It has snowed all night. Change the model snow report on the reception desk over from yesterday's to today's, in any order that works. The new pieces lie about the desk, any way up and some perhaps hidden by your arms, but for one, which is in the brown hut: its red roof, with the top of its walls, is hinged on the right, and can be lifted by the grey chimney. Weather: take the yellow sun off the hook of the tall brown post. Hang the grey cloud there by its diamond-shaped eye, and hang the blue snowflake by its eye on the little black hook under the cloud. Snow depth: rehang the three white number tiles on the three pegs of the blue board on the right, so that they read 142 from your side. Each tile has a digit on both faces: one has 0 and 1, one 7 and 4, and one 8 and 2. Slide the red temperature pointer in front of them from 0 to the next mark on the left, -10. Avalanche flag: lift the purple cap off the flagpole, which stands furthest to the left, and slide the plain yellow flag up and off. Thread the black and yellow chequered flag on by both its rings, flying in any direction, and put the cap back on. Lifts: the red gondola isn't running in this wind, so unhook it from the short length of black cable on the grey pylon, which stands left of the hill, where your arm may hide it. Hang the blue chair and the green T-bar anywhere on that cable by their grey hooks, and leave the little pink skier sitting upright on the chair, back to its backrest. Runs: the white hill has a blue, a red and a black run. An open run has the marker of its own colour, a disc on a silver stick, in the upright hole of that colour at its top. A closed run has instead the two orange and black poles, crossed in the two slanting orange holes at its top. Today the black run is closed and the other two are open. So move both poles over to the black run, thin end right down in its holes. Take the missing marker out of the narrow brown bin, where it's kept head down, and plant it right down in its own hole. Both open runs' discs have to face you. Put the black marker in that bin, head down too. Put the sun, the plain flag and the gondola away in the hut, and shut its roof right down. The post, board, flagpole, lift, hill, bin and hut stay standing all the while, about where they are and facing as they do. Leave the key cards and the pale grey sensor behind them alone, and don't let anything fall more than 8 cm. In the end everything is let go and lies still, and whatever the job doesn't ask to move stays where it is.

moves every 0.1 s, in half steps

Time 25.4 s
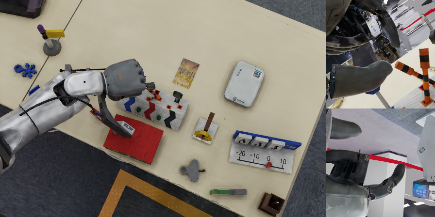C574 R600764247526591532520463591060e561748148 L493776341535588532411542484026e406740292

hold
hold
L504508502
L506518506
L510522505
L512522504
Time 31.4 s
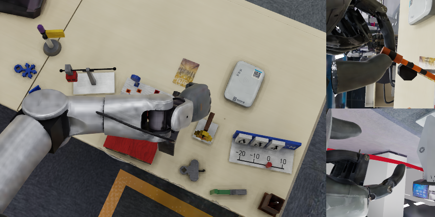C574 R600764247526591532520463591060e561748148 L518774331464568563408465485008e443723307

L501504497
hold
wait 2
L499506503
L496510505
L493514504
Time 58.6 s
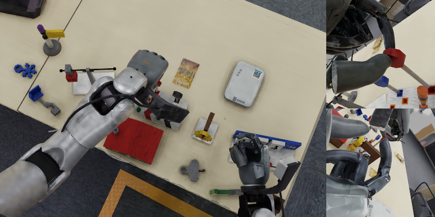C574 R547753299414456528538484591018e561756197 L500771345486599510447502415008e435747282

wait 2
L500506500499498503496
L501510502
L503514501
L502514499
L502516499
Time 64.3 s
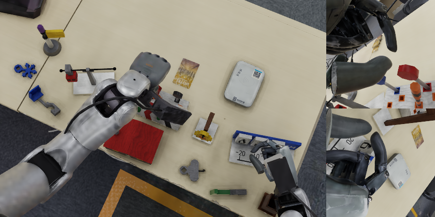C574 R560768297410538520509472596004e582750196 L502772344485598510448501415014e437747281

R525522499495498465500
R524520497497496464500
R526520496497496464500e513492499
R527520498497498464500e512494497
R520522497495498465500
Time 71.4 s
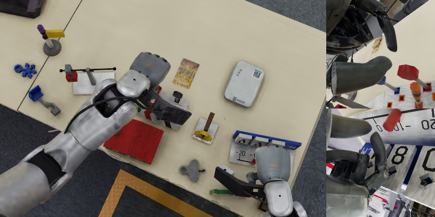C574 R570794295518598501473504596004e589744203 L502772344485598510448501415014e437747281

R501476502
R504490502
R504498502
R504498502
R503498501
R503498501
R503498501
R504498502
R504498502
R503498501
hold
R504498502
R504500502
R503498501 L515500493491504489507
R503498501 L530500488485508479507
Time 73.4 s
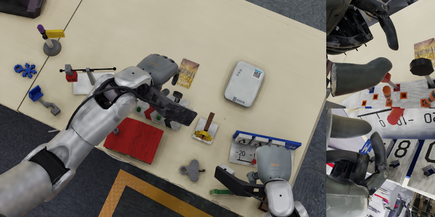C574 R570792295518598501473504596004e590744203 L510772342504600496442499419019e439746282

L512500497495504491500
R504498502 L511502495495504491500
R504498502 L511500495495504491500
L511500495493504493500
L512500497493502493500
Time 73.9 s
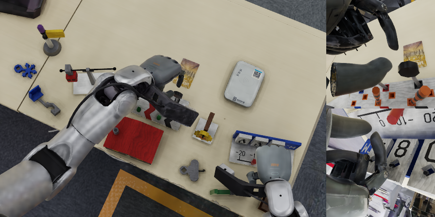C574 R570792295518598501473504596004e590744203 L513772340511599491439500421019e439746282

L507500500497500495500
hold
hold
hold
L502512499
L502522496504500500500
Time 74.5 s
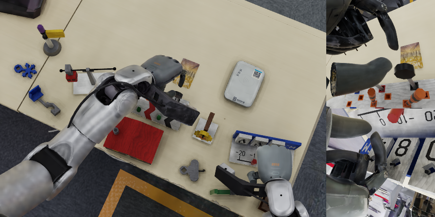C574 R571791296518598501473504596004e590744203 L514773341514599491439501421019e439746282

L503528493
L502530492
L502530496
L502528496
L503520498501502502492
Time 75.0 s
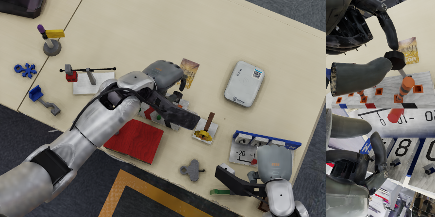C574 R571791296518598501473504596004e590744203 L515779340514599492439502421019e439746281

L502510499501502502492
L503504501500500500493
hold
L500500500500500500489e494498509
L500500500500500500491e492498510
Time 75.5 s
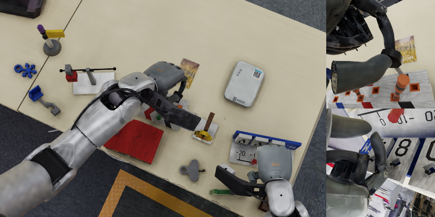C574 R571791296518598501473504596003e590744203 L515780340514599491439502421008e439746282

L498502501501502502495
hold
hold
L498488501
L498474501
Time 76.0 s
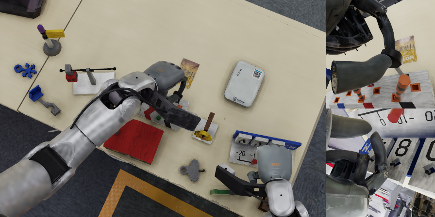C574 R571791296518598501473504596003e590744203 L515779339513599491438501422008e438746283

L499464503
L499464503
L499466503
L499466503
L503478501
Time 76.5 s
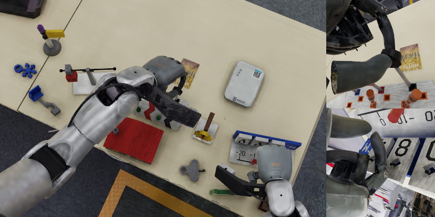C574 R571791296518598501473504596003e590744203 L515771340513599492438501421008e439745283

L503490501
hold
hold
hold
R496490500504502514520 L511476503489498490496
R490478499506502529520 L521456504477496481496
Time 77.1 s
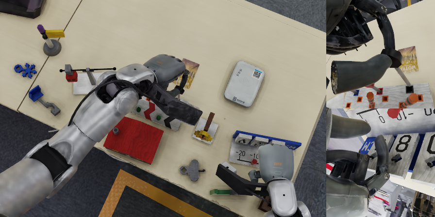C574 R570789296511599503474500597013e590744202 L516768340518597486439500421008e440745284

R488476496505502535511 L528448507475496478496
R492490495501502521500e498504489 L515470505485498488496e513488513
R495500496e497504495 L505490504e494494513
R489492497502500515500 L509482504489498493496
R490490499502500515500e499502494 L509482504489498493496e505492511
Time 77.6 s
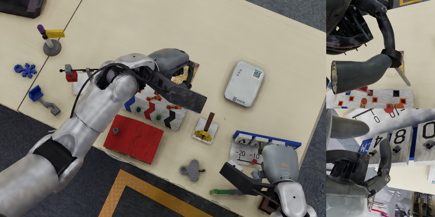C574 R569786296493600505476493597018e590744200 L520760340528592474440496420008e443742287

R494498499e499502498 L505490504e493496511
R492490498502502515500 L508484502490498492496
R492490498502502515500e499502494 L508482502490498492496e505492509
R493500497e501502497 L504490502e496494509
R492490498501500513500 L511482503489498493496
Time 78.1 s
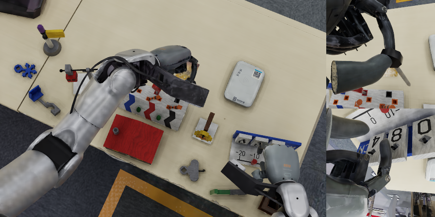C574 R568784296484598507478490597018e590745199 L522756341534588468441493420008e444740289

R494490499501500513500e499502494 L509484504489498493496e506490510
R496498498e498502497 L507490503e496494512
R492492498502502515500 L509482504490500492496
R492490498502502515500e497504495 L509482504490500492496e505492509
R493498497e498502497 L504490502e498496508
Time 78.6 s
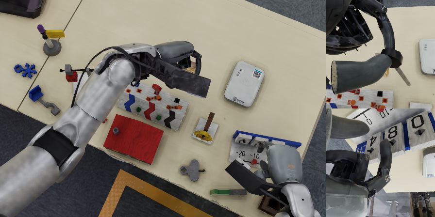C574 R567782296474596509481486597018e590745198 L525752341540583461441491420008e445738292

R490490499501500516500 L510482501488498491496
R492490498502500515500e497504495 L509482504489498493496e505492509
R493498497e498502497 L505490504e495494510
R489490497502502515500 L509482504490498492496
R490488499502502515500e495504496 L508484505490498492496e504492507
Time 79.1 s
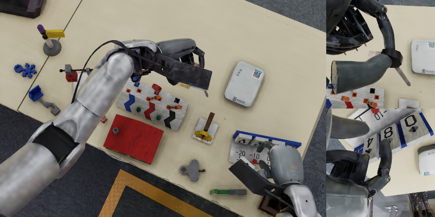C574 R567779296463592511484482597018e589746197 L527747342546576454441488420008e445737293

R488486500504502521500 L517470504485498488496
R490490499502500518500e493504497 L510482501488498491496e505492509
R493500497e496502498 L506490501e495494510
R490492499502500515500 L509484504489498493496
R491490501502502515500e495504496 L509482504489498493496e504490510
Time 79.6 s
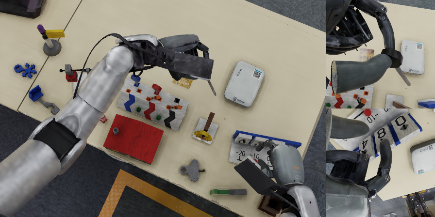C574 R565776296451586514488478597018e588747196 L530742342553567448441484421008e446735295

R489488497503502520500 L515470505485498488496
R492490498502500515500e494504494 L509482504489500493496e502492508
R489486497503502520500 L517472504485498488496
R490490499501502516500e491506496 L511482503490498492496e501492506
R485488498503500520500 L515472502485496488496
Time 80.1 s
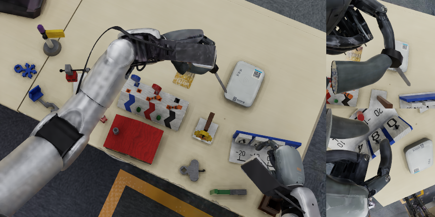C574 R564773296438577517494474596018e587748195 L533735343560555441441481422008e448732297

R488490500502500515500e492504498 L508484502489498493496e500492507
R487488498501502521500 L512476497485496488496
R490490499502502515500e492504495 L506488499489498493496e496498505
R487486498504500521500 L511480495484496486496
R490490499503500517500e491506496 L506488499490496492496e495500503
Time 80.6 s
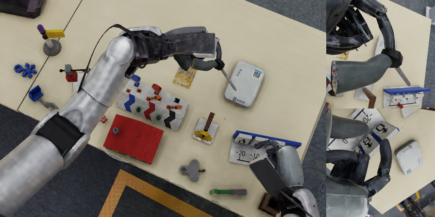C574 R563769296427565520500471596018e585749194 L536730342566540437441477423008e449732297

R487488498503502520500 L508488486485496488496
R485482498503502531500 L505488478481492484496
R482476497505502535500 L504492465476488480496
R480476498505502535500 L500498458476488477496e481542458
R480476498506502536500 L496510448476486477496e470548451
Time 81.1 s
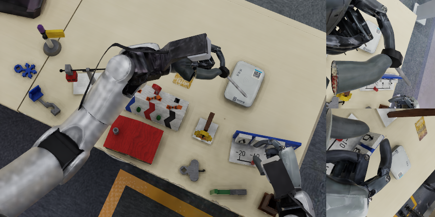C574 R560763296413542525511469594018e580751193 L537726335578516439444474422008e447739289

R480476498506502536500 L489522441480484482496
R486486499501502521500e482508497 L494516459486492490496e479530462
R486486499502502522500 L494516459487492487496
R486478499504502530500 L487518449484486482496
R480476498505502535500 L489528429477484481496
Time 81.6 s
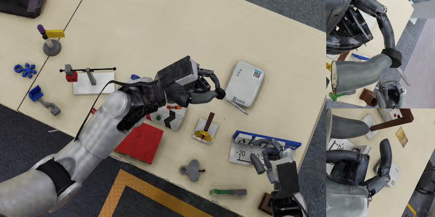C574 R558758296406517529523470593018e575754193 L534730323585494448449470420008e442748274

R480474498506502536500 L487524430477482481496e468532428
R480474498506502536500 L489522432477484479496e462524439
R480474498506502536500 L487528430481486481496
R480472498506502536500 L486528436478484480496
R481474500506502536500 L486528438477482479496
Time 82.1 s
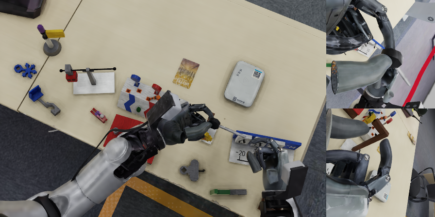C574 R555751296406485532535474590018e567756192 L531735307588469465455464418008e437754256

R481476500506502532500 L482538471482488485496e474506469
R483480499504502526500 L481542500488494491496e467506511
R487484498504502521500 L481540514496494498496
R490490499502502515500 L488526507496496498496
R488484500503502520500 L493514504
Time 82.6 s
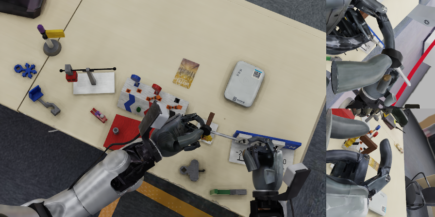C574 R553747296412465533542479589018e561757192 L527742307588459474457460419008e432754252

R488480500503502524500 L497508502e487502520
R488482500504502521500 L500504500e484502524
R493490500503500512500
R493492500502500511500
R493490500503500512500
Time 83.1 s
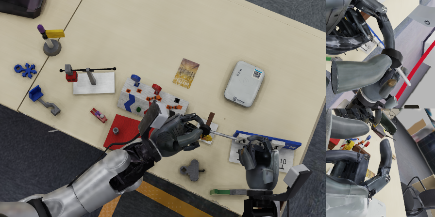C574 R552744296418453533545483588018e556757193 L527743307588459474458460419008e431755255

R492488498502500515500
R493488500501502513500 Le490500518
R493490500503502512500 Le488500522
R493490500502500511500
R494494499
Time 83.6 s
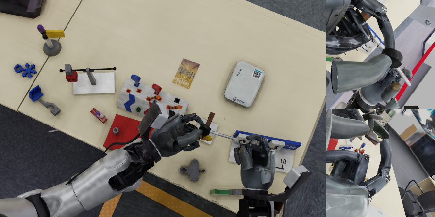C574 R551742296424444533548487587018e553758193 L527743307588460474458460419008e429755258

R496498498
hold
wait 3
R489494502
R482488504499500503500
R476486507
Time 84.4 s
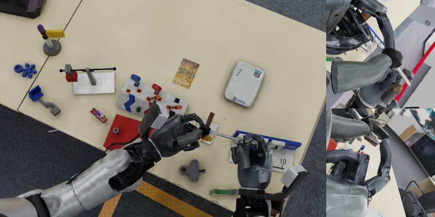C574 R548740297425443534548488587018e551758193 L527743307588460474458460419008e429755258

R476486507
R479484508
R479484508e508498509
R488490507500498500494e515498509
R502496508502500499494
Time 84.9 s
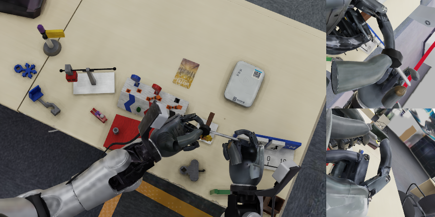C574 R544738299425443533548488587018e551757195 L527743307588460474458460419008e429755258

R503500505
hold
hold
hold
R501500502500500500495
R500500504500500500495
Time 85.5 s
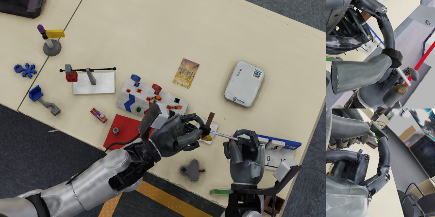C574 R544738299425443533548488587014e551757195 L527743307588460474458460419008e429755258

R501500506500500500495
R501500506
R502500503500500500491e514500503
R501500502500500500493e514500501
hold
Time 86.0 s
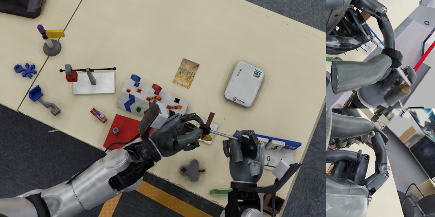C574 R544738300425442533547488587001e552757196 L527743307588459474458460419008e429755258

hold
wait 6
L499500498500500500514
L499500498500500500510
L496500498500500500515
L493498497500500500511
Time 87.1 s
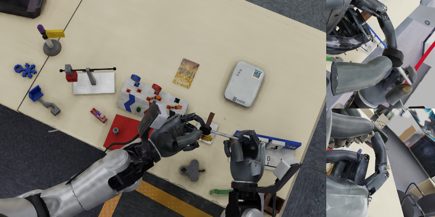C574 R544738300425443533548488587000e553757196 L526743306588459474458460419016e428755258

L482506502500500500507
L475512506e474500511
L475512509e474500511
L488504503
L490502504
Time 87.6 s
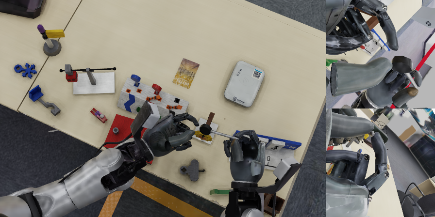C574 R544738300425443533548488587000e553757196 L522745307588460474458460419018e424755259

L487504506
L485506507
L487504506
L487504506
L486504504
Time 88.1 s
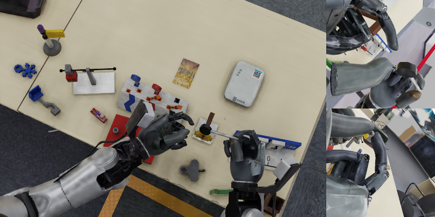C574 R544738300425443533548488587000e553757196 L519746308588460474458460419018e422755259

L490502504
L495500503
hold
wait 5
R513510487493502485500
R526520474488504472500
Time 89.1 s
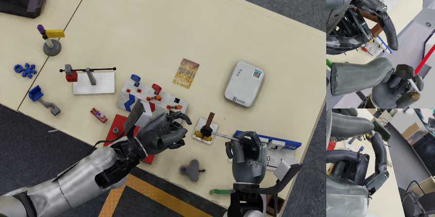C574 R546739299422449535548487587000e555757195 L518746309588460474458460419018e421755259

R536528466484504467500
R535530465484504467500
R535528465484504467500
R535528465483504466500
R535528465483504466500
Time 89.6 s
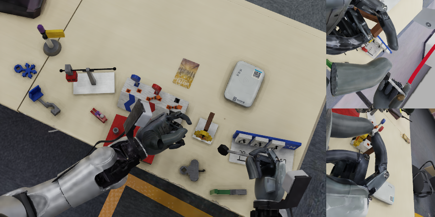C574 R554745291412479543547485587000e566757185 L518746309588460474458460419018e421755259

R533528466484504467500
R533528466484504467500
R533526466484504467500
R533526466484504467500
R533526466484504467500
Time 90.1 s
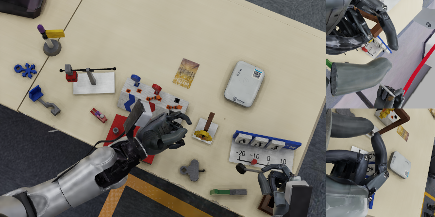C574 R562752282413512547545484588000e576754176 L518746309588460474458460419018e421755259

R535526465484504467500
R535526465484504467500e524486466
R533528466483506466500e521484469
R531528467483504468500
R530524469485504472500
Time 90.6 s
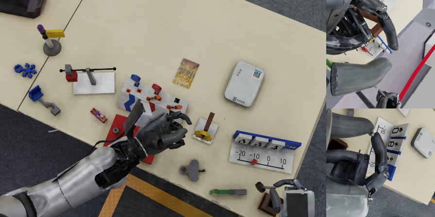C574 R570759274423543547544483588000e582750168 L518746309588460474458460419018e421755259

R526518474489504474500
R520514478490502480500
R510508486494500490500
R507508489496500490500
R507508489495502489500
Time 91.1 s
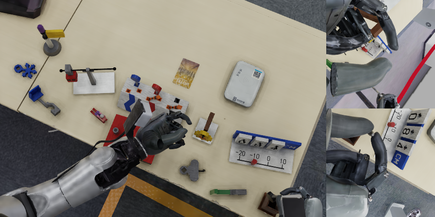C574 R574762270431557545543483589000e586747165 L518746309588460474458460419018e421755259

R510508489495502491500
R509506492498500492500
R507504493498500492500
R506504491496502493500e492502491
R505506492496502493500e490502492
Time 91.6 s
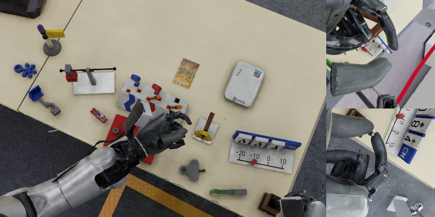C574 R577763268436563543543482589000e586746163 L518746309588460474458460419018e421755259

R500506493497500495500
R501504494
hold
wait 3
R502498503
R502498508
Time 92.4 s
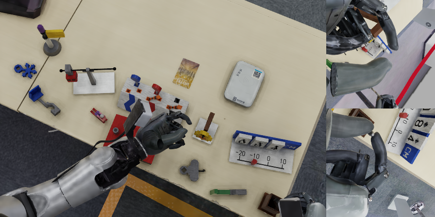C574 R577764268437565543542483589000e586746163 L518746309588460474458460419019e421755259

R501514506
R501532502
R500540500
R500540500
R498540501e476514503
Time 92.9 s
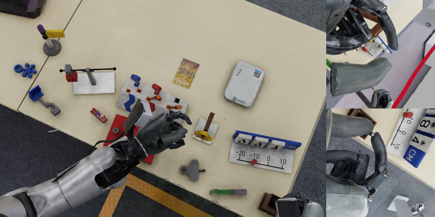C574 R578771268437565543542482589000e584748164 L518746309588460474458460419019e421755259

R498540501e474514504
R497538499
R500530500
R498524501
R498514501
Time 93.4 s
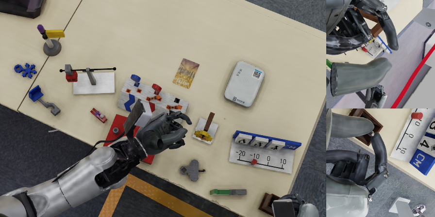C574 R577779268437565542542483589000e580750165 L518746309588460474458460419019e421755259

R499510503
R501512502
R501512502
R500510500
R498510501
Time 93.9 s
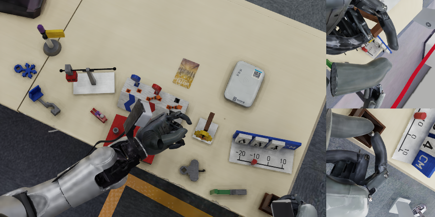C574 R577782268437565542542483589000e579750165 L518746309588460474458460419019e421755259

R499510503
R499510503
R501504502
hold
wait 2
R500500500502500499514
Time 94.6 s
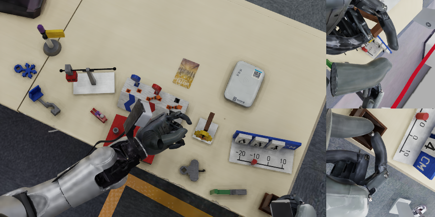C574 R577783268437565543542482589001e579751166 L518746309588460474458460419019e421755259

R500500500502500499509
hold
hold
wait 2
R496500498500500500507
R494500494500500500507
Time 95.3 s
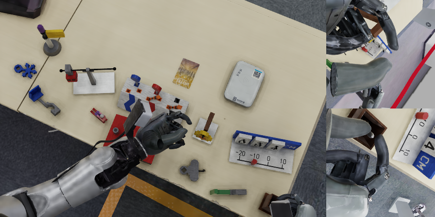C574 R577783268437565543542482589010e579750165 L518746309588460474458460419019e421755259

R505488490
R517478485
R526474481
R525476480
R516486488
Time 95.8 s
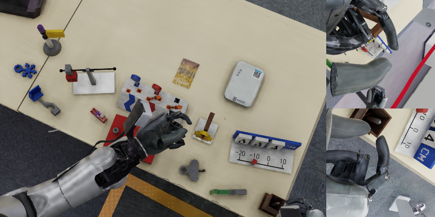C574 R581778265437565544542481589011e582748162 L518746309588460474458460419019e421755259

R506498494
hold
hold
L498506504512508509500
L494510509522514517500
L492512514526516519500
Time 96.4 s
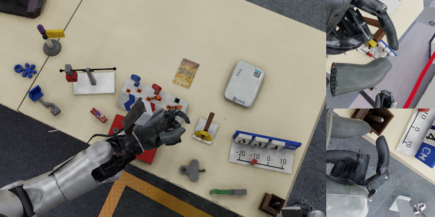C574 R582778264437565543542482589011e583747161 L517748310588469465455465418019e418754264

L496512512526518519500
L497514514527518521500
L496512512527516521500
L494512513526516519500
L496512512526518519500
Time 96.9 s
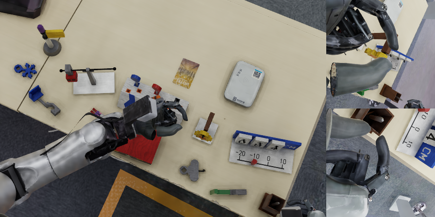C574 R582778264437565543542482589011e583747161 L516751312585494447447476418019e413750276

L495512515527516521500
L494512513528516518500
L494512513526518519500
L494512513526516519500
L495512515526516519500
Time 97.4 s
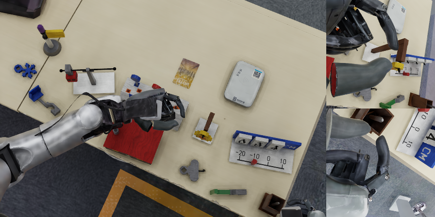C574 R582778264437565543542482589011e583747161 L514754315574522437438485423019e411745287

L496514512527516521500
L495512515527516521500
L494510513526516519500
L495512515526516519500
L495512515526516519500
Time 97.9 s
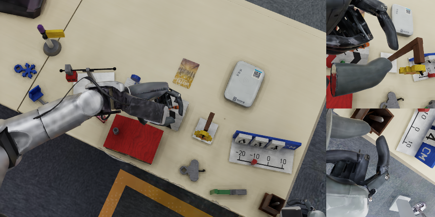C574 R582778264437565543542482589011e583747161 L512757318558549435429491430019e411739295

L495512515526516519500
L495510515526516519500
L495510515527518521500
L495510515528516518500e513482520
L493512516528516518500e513484518
